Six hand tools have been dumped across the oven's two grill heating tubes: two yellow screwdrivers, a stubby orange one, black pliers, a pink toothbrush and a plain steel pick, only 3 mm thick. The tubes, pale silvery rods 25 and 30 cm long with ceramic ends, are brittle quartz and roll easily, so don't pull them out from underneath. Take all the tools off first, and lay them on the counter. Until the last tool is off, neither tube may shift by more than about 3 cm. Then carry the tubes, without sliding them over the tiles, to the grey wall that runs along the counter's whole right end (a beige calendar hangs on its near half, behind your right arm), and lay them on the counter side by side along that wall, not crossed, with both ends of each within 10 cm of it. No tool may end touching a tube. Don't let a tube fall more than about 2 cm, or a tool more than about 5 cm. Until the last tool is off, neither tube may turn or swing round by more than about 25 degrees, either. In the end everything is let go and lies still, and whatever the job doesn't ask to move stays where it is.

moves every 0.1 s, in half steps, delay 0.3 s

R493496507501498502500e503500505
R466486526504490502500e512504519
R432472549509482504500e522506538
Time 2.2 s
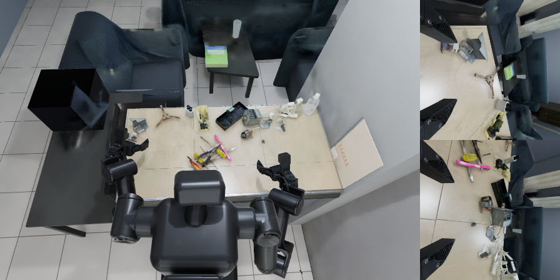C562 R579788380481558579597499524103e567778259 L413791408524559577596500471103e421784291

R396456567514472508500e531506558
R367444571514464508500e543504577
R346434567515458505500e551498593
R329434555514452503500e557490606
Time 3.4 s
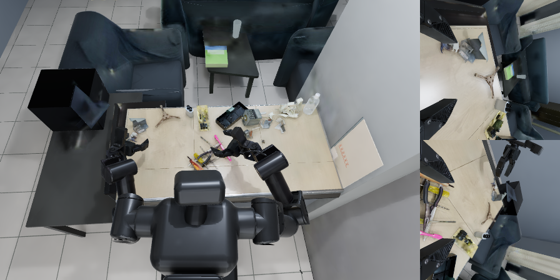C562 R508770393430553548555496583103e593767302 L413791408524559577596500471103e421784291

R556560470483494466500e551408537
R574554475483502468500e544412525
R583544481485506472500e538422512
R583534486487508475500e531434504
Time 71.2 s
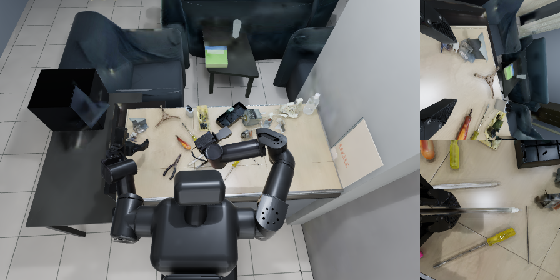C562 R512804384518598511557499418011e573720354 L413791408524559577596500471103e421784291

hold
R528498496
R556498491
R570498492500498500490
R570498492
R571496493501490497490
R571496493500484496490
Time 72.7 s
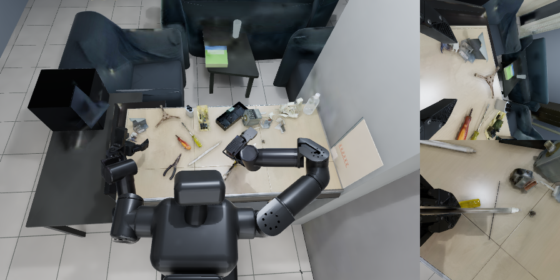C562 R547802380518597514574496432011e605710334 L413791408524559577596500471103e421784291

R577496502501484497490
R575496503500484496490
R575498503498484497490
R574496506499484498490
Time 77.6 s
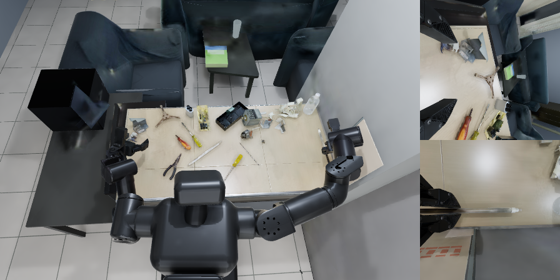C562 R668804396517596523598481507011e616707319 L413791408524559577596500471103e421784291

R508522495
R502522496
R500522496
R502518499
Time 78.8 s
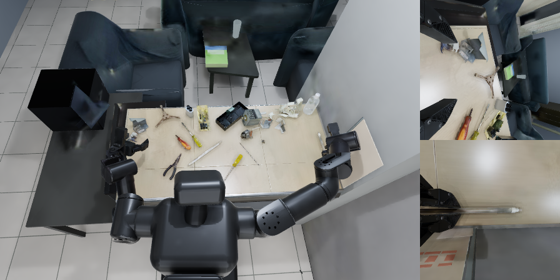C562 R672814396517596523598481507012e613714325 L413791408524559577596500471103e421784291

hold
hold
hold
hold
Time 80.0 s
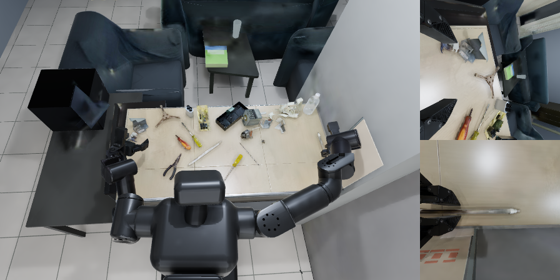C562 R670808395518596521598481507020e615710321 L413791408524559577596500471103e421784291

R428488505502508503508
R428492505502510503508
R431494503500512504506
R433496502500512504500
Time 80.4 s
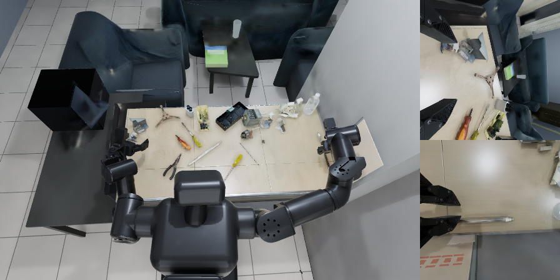C562 R661802395518596522598481504021e618705316 L413791408524559577596500471103e421784291

R433496502501512502500
R431500498499512503500
R432502497499512503500
R433502499499512503500e503516493
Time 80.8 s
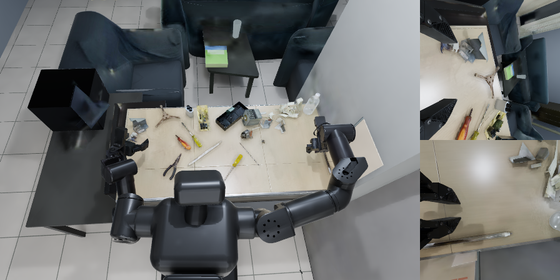C562 R644801396518596521598483494027e618704315 L413791408524559577596500471103e421784291

R432502497499512503500e505516492
R431504496500512504500
R434504496499510503500
R434502496499512503500
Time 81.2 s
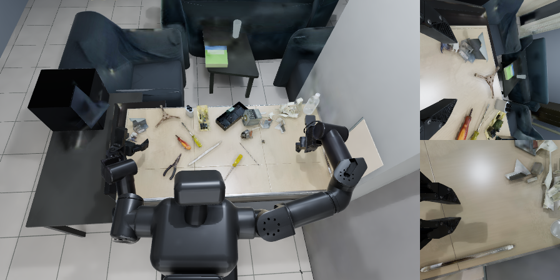C562 R632801396518597519598485486027e618705314 L413791408524559577596500471103e421784291

R431502498501512502500
R431502498501510502500
R432504497499510503500
R432504497499512503500
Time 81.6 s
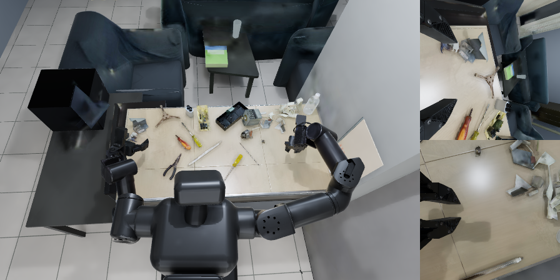C562 R617801396517597518596487477027e619707314 L413791408524559577596500471103e421784291

R429502499499512503500
R428502498499510503500
R429502499499510503500
R428504498499512503500
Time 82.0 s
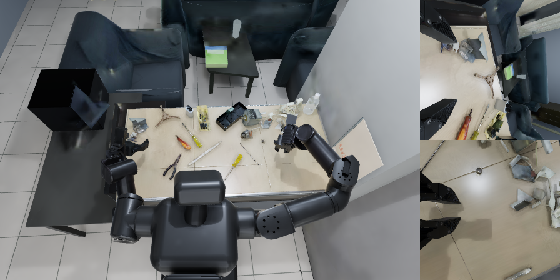C562 R603802396517597517594489468027e618707315 L413791408524559577596500471103e421784291

R428502498501512502500
R428502498499510503500
R428502498499510503500
R429502499501510502500e485514526
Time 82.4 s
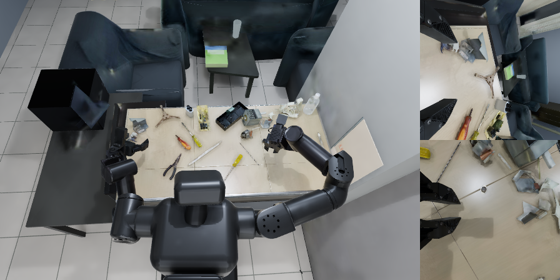C562 R589802396516597515591491459027e617708318 L413791408524559577596500471103e421784291

R428502498499510503500e484514527
R427504496498512504500
R428502498499512503500
R426502499501510502500
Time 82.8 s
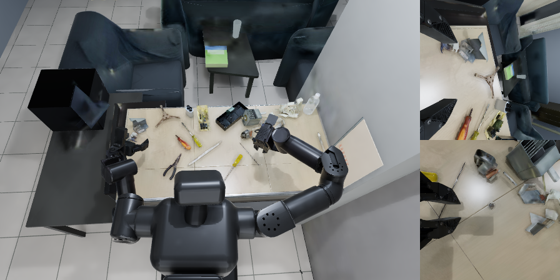C562 R575802396516598514587493451027e614709323 L413791408524559577596500471103e421784291

R426502499499510503500
R425502497499510503500
R428502498499512503500
R427502496499510503500
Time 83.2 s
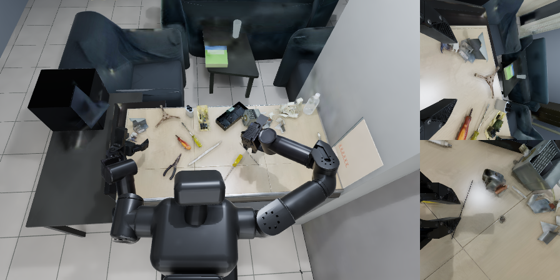C562 R560802396515598513582495443027e609711330 L413791408524559577596500471103e421784291

R428502498499510503500
R428502498499512503500
R426500499501512502500
R426500499501510502500
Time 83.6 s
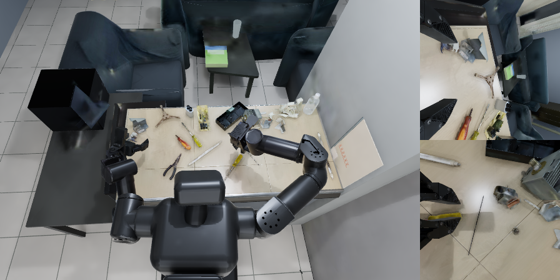C562 R546802396514598511577496436027e602713338 L413791408524559577596500471103e421784291

R426502499499510503500
R429502499499512503500e450526529
R429502499499512503500e447528528
R426504499500510504500
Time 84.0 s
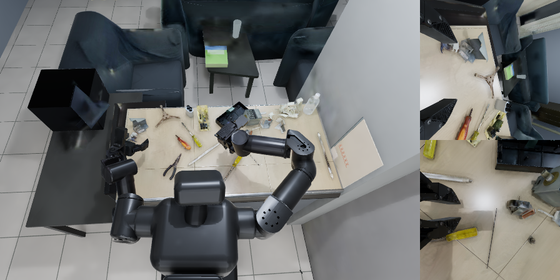C562 R530802396513599510570498428027e590716346 L413791408524559577596500471103e421784291

R429502499499506503500
R438502499
R458500500
R467500500
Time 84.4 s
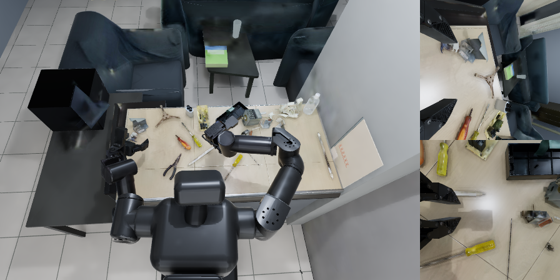C562 R517803396512599510565500424027e581720351 L413791408524559577596500471103e421784291

R469500500
R469500500
R477500500
R482500502
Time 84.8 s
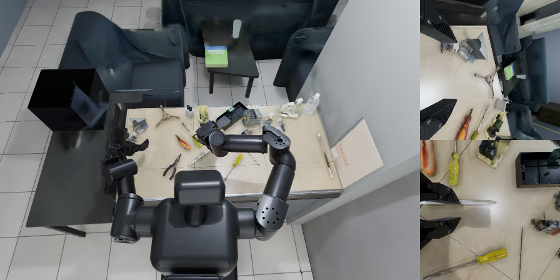C562 R508803396512599509565500424027e573721354 L413791408524559577596500471103e421784291

R486502500
R488502500
R488500500
R491500501
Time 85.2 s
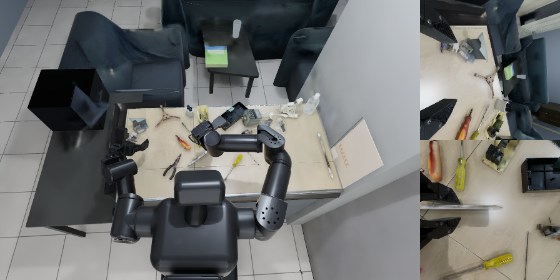C562 R503803396512599509565500424027e569721355 L413791408524559577596500471103e421784291

R491500501
R493500500
R496500500
hold
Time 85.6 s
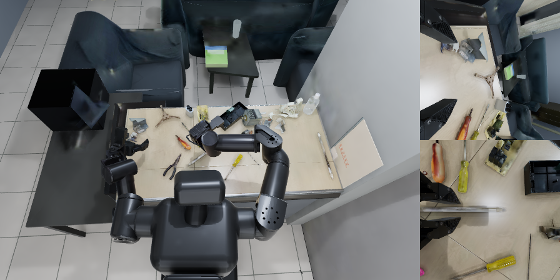C562 R500803396512599509565500424027e566722356 L413791408524559577596500471103e421784291

hold
hold
hold
R502520499
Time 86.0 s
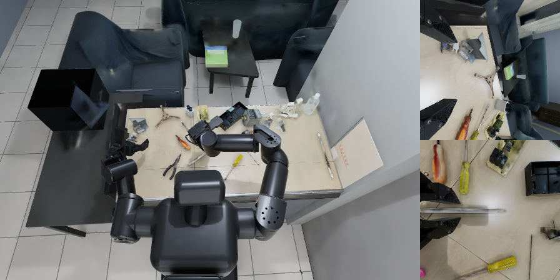C562 R500803396512599509565500424027e565722356 L413791408524559577596500471103e421784291

R502540499
R502554499
R502554499
R502542499
R502532499
R500518500502498499493
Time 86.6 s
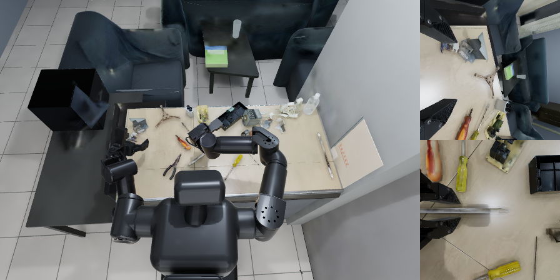C562 R500810396512599509564500423027e565725356 L413791408524559577596500471103e421784291

R500510500502498499493e501516494
R501504502500500500486e502514496
R501504497498502501489
R504500502500500500488
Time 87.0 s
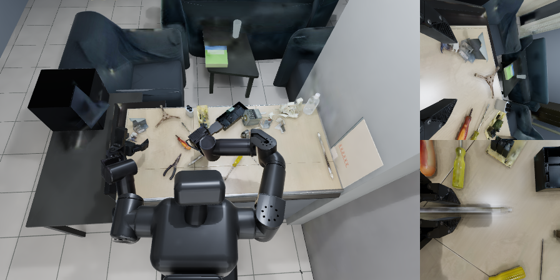C562 R500815396512599510565500424022e564728355 L413791408524559577596500471103e421784291

R503500501500500500491
R503500501500500500492
R503500501500500500495
R501500502500500500495
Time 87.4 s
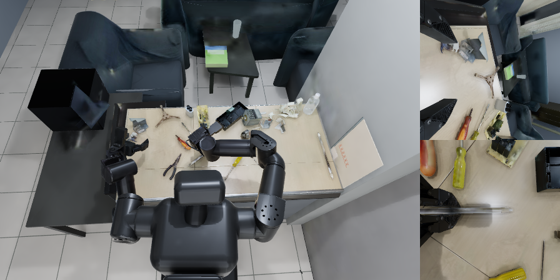C562 R500816396512599509565499424012e564730355 L413791408524559577596500471103e421784291

R500488500
R500474500
R499442503
R499418506
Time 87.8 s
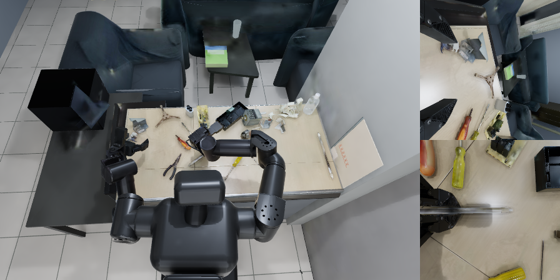C562 R500816396512599509565499424011e564729355 L413791408524559577596500471103e421784291

R496442509
R497478507
hold
hold
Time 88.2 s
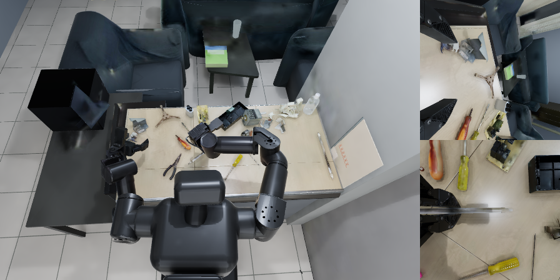C562 R500804396512599509565499424011e566725355 L413791408524559577596500471103e421784291

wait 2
R527498495
R555498489
R571498489
R568496488
R567496487
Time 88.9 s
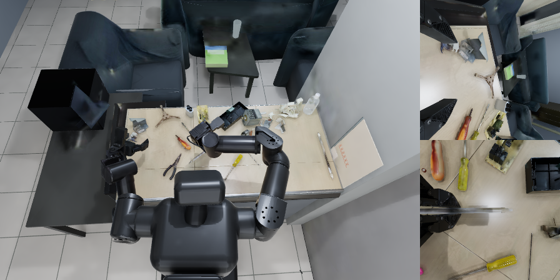C562 R505804394512599509564499424011e571723354 L413791408524559577596500471103e421784291

R567498487
R567498487
R568498488e558480469
R568496488e557478467
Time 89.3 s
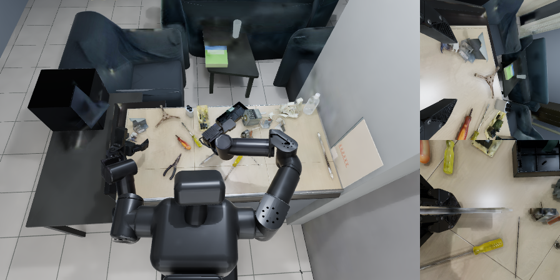C562 R517804392512599509564499424011e582722350 L413791408524559577596500471103e421784291

R570496487
R568496488502494499490
R568498488501486497490
R570496487500484496490
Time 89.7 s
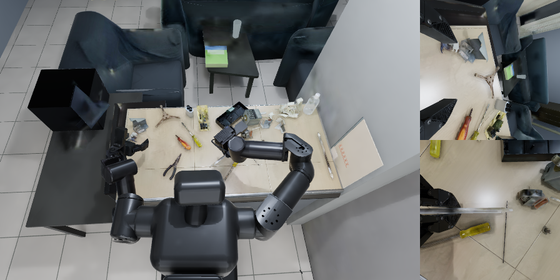C562 R533803388512599509565499424011e595719342 L413791408524559577596500471103e421784291

R570496487500486496490
R568496488501486497490
R570498487499484498490
R570498487499484498490
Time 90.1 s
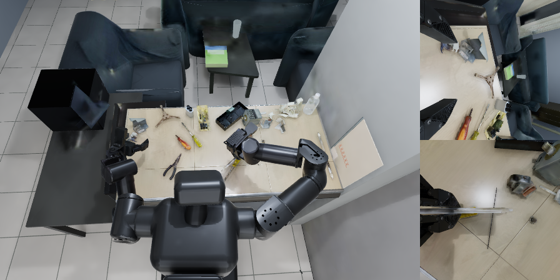C562 R545803386513599509571497430011e605716334 L413791408524559577596500471103e421784291

R571496489501486497490
R572496491500486496490
R572498491500486496490
R572498495501486497490
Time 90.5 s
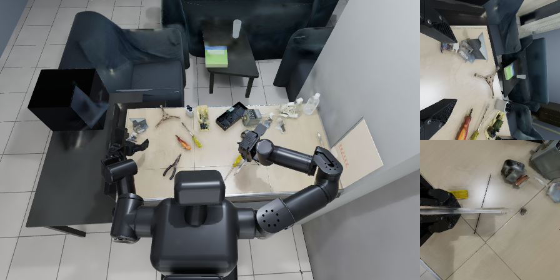C562 R560803382514599510580495440011e614713322 L413791408524559577596500471103e421784291

R573498497499486498490
R573498504500486496490
R573498511500486496490
R571500512499486498490
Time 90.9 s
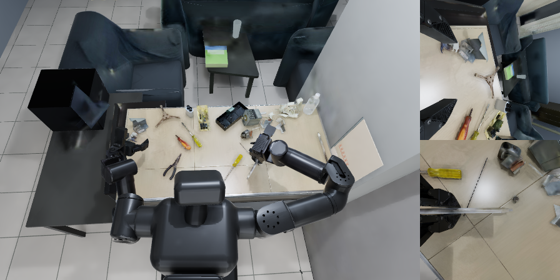C562 R573803380515598511586493449011e619712313 L413791408524559577596500471103e421784291

R573500516501486497490
R573500516500486496490
R571498515500486496490
R572498514501486497490
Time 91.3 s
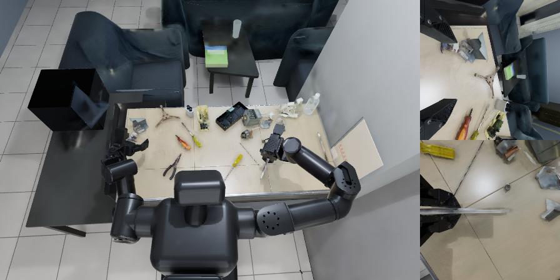C562 R588803382516598512591490461011e621711308 L413791408524559577596500471103e421784291

R572498514499486498490
R573498516498488497490
R570498518500486496490
R567498517501484497490
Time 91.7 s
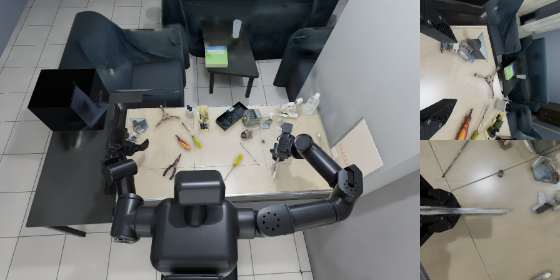C562 R601803383516598513595488470011e622710306 L413791408524559577596500471103e421784291

R569496516501486497490
R569496516500486496490
R566496515498486497490
R566496515498486497490
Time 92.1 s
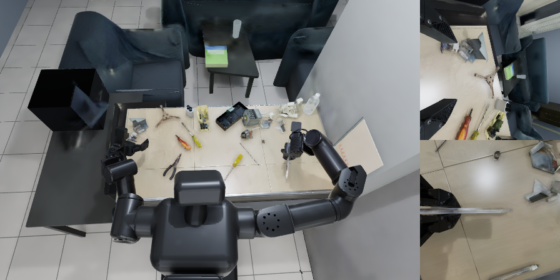C562 R615804386517598514597486481011e621710308 L413791408524559577596500471103e421784291

R567496517501486497490
R564498516501484497490
R565498514498484497490
R564498512498484497490
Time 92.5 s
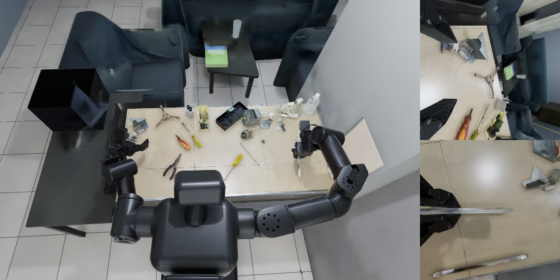C562 R630804388518597515598483492011e620709310 L413791408524559577596500471103e421784291

R566498511498486497490
R567500513499492498490
R565500514
R568502512
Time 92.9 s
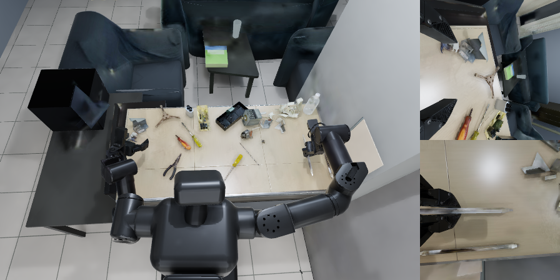C562 R645804391518597516598481505011e619708313 L413791408524559577596500471103e421784291

R566504511
R543506504
R532518502
R526526505
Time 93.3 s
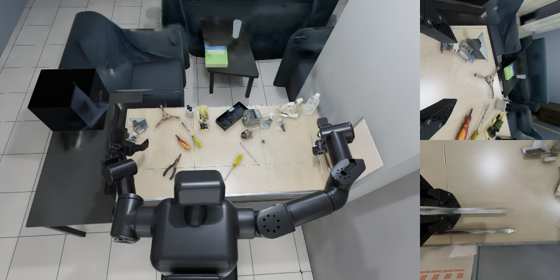C562 R657804394518597517598481506011e617708317 L413791408524559577596500471103e421784291

R528530499
R520520497
R510520496
R502520499
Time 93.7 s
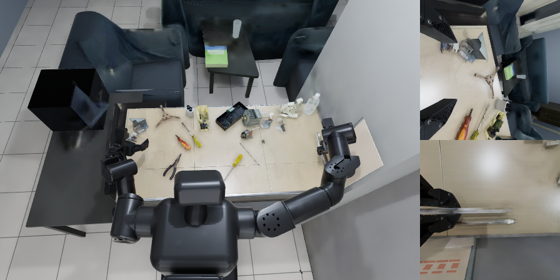C562 R663807395518597517598481506011e615710321 L413791408524559577596500471103e421784291

R499520498
R500516500
R500514500
R500514500
